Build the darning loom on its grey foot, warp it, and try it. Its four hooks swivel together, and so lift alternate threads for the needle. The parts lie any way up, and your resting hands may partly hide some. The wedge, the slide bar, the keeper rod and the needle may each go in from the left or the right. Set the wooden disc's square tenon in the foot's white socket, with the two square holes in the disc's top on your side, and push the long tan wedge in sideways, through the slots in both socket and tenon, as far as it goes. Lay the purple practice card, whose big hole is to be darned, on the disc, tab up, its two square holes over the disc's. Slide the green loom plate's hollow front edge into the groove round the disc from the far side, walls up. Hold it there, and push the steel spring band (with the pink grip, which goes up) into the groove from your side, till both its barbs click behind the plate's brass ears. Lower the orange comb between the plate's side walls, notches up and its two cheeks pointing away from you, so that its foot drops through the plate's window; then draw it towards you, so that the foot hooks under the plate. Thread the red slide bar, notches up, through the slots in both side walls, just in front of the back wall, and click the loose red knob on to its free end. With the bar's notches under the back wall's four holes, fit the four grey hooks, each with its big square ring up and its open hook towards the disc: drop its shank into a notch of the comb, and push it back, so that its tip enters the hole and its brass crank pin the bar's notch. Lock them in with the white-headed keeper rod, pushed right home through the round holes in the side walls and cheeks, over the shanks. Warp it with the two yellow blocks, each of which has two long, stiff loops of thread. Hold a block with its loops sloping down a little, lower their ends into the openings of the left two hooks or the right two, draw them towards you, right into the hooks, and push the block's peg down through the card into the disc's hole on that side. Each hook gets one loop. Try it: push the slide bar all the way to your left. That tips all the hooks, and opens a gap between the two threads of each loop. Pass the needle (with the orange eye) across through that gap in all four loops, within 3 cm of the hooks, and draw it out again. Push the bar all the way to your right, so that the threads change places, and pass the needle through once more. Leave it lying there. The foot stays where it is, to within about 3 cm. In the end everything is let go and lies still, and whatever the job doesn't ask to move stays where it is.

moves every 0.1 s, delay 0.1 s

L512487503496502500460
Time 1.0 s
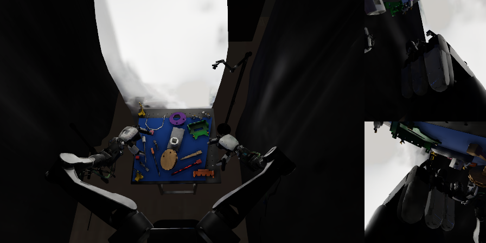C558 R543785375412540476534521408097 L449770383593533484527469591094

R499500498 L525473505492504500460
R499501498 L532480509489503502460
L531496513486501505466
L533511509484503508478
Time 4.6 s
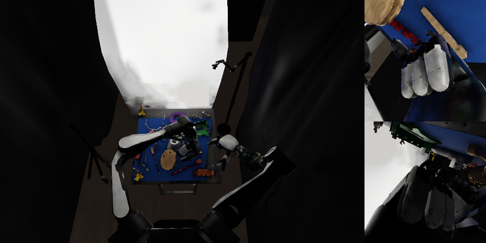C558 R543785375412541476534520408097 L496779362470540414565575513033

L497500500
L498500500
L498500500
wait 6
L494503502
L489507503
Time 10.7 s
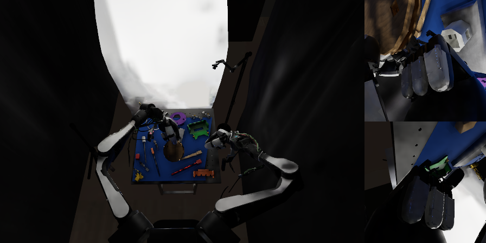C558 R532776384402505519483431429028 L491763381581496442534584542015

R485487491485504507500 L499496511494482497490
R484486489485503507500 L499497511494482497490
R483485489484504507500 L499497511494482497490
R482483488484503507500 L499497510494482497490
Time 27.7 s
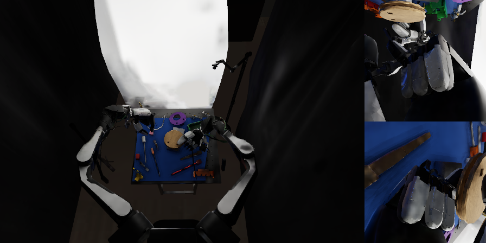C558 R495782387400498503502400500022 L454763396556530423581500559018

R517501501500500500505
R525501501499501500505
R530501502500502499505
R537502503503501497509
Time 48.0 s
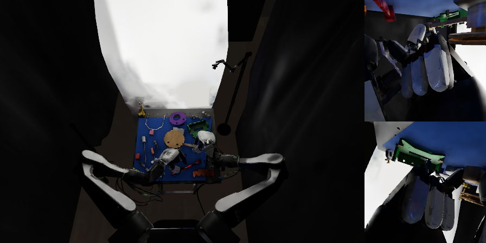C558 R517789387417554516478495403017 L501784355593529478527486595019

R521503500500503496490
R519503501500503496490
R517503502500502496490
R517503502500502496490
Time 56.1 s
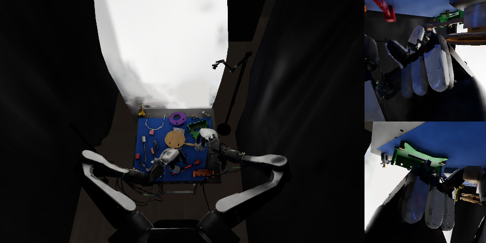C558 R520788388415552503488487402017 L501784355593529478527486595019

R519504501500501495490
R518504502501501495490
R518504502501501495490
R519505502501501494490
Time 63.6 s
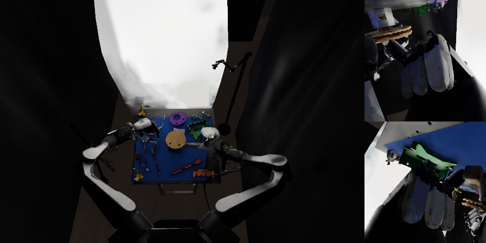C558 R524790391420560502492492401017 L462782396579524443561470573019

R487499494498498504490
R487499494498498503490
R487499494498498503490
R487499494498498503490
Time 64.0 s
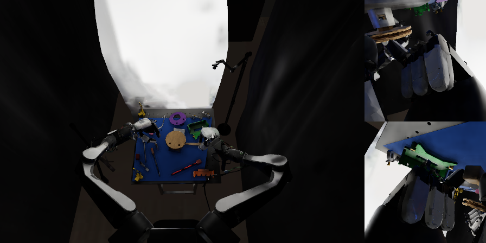C558 R524790391419559502491492401017 L462782396579524443561470573019

R487499494498498503490
R488499495498498503490
R488499495499498503490
R489499495499498503490
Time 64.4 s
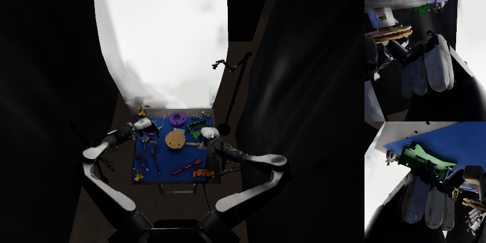C558 R524790391419559502492492401017 L462782396579524443561470573019

R489499494498498503490
R490500494498498502490
R490500494498498502490
R490499494499498502490
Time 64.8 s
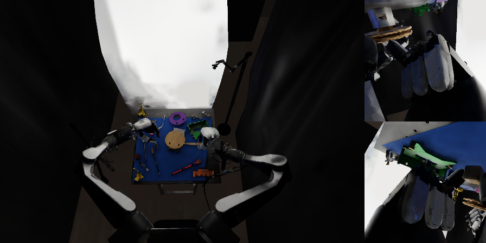C558 R523790391419558502491492401017 L462782396579524443561470573019

R491500495499498502490
R491500495498498502490
R492500494498498502490
R492500495498498502490
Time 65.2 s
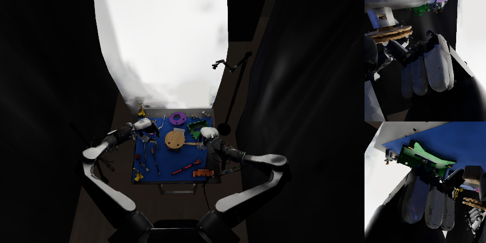C558 R523790391419558502491492401017 L462782396579524443561470573019

R493500495
R494500495
R494501496
R495501496
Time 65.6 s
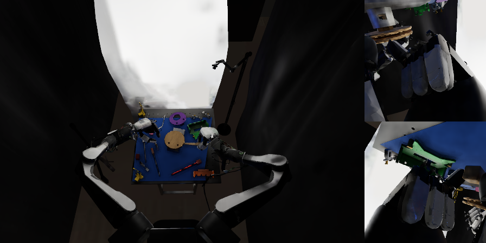C558 R522790391418557502492491401017 L462782396579524443561470573019

R501501495
R508501494
R512502490500502501490
R516502489501507500490
R517502494501506498490
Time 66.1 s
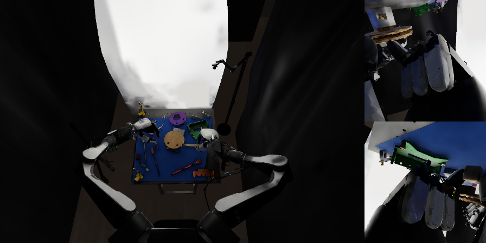C558 R521789386414551502491488401017 L462782396579524443561470573019

R520501499502506497490
R525501503504508497490
R530502505504510496490
R529501508504508494490
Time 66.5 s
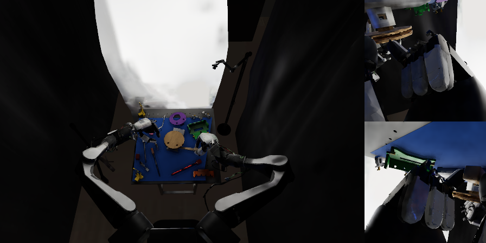C558 R519790381412547504488486402017 L462782396579524443561470573019

R524500512504506493490
R519499514504504494490
R517499515504504495490
R516499515504504495490
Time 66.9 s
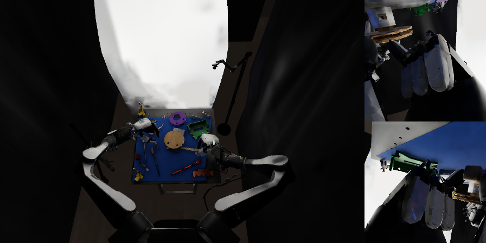C558 R520790381412548505487486402017 L462782396579524443561470573019

R517500515504504495490
R518500514504504495490
R520500514504505494490
R521500514504505494490
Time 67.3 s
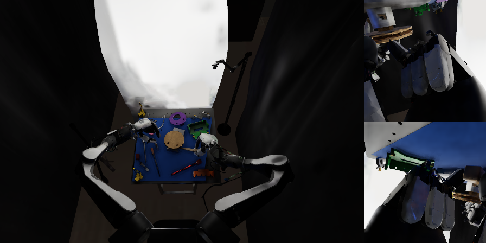C558 R518790381412548504487485402017 L462782396579524443561470573019

R521500514504504495490
R521500513504504494490
R523500513504504494490
R517500509503504496490
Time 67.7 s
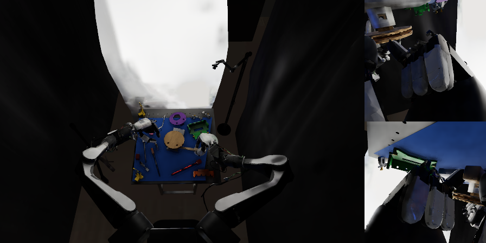C558 R520790383414550506486488402017 L462782396579524443561470573019

R512500506502502498490
R506500503
R503500501
hold
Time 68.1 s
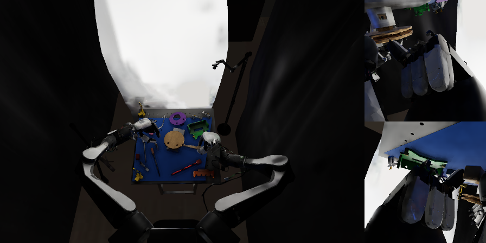C558 R523790385415551509483490402017 L462782396579524443561470573019

hold
hold
R502501496500503501490
R503501493500505502490
R503501493500505502490
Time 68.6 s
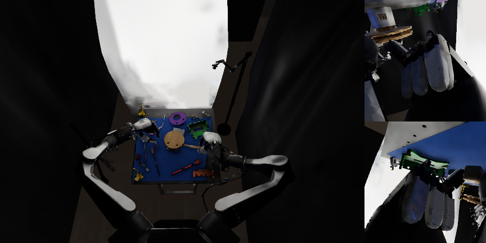C558 R524790384414550513479490403017 L462782396579524443561470573019

R499501496
R496500500
R494500502
R492500503
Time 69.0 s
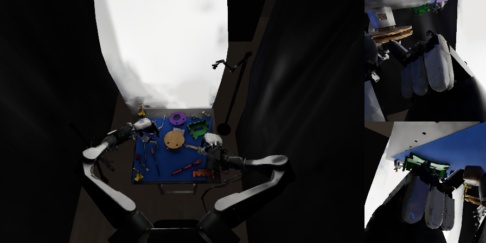C558 R524790383415550515477489403017 L462782396579524443561470573019

R492499502
R493499501
R496499501
R497500501
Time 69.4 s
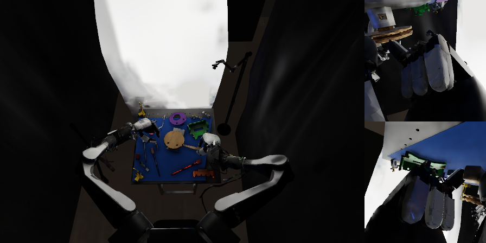C558 R522790384414550514478489403017 L462782396579524443561470573019

R498500501
R498500501
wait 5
R498498501
R497496502
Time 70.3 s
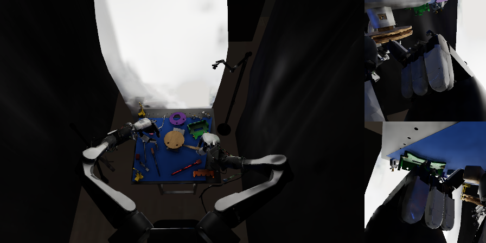C558 R522790384414550514478489403017 L462782396579524443561470573019

R497497501
R498499500
hold
hold
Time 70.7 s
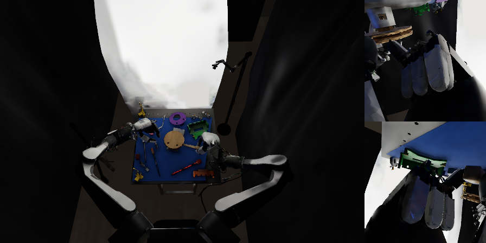C558 R521789385414549515478490403017 L462782396579524443561470573019

R497500499
R494500500
R492500501
R491500501
R490500501
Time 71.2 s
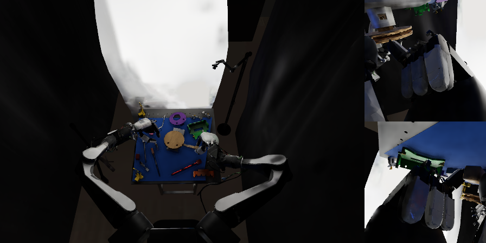C558 R519789385414550514478489403017 L462782396579524443561470573019

R490500501
R492500501
R492500501
R491500501
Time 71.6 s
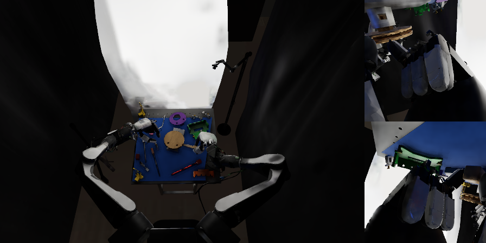C558 R517790386415550515477489403017 L462782396579524443561470573019

R491500501
R492499500
R492499501
R493499500
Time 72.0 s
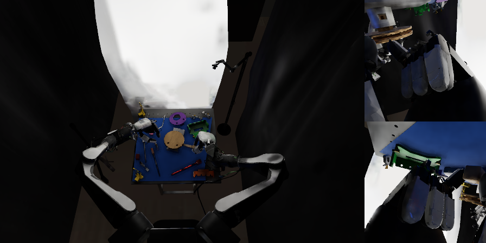C558 R516790386415550515477489403017 L462782396579524443561470573019

R494499500
R496499500
R497499500
R497499500
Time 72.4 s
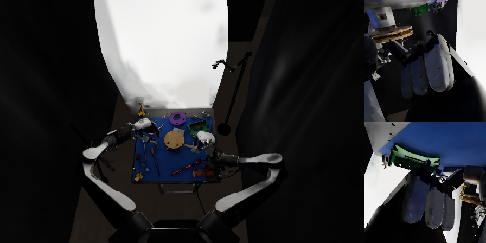C558 R514790386415550515477489403017 L462782396579524443561470573019

R497499500
R498499500
R498499499
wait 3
R497499501
R494499501
R492499501
R489499501
R488499501
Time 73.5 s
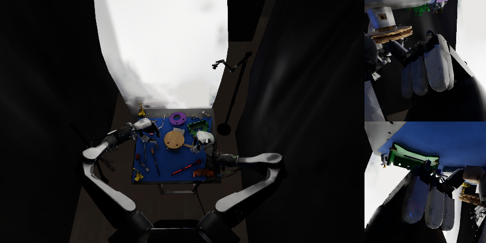C558 R514790387415551515476490403017 L462782396579524443561470573019

R487499501
R486499501
R486499501
R489499500
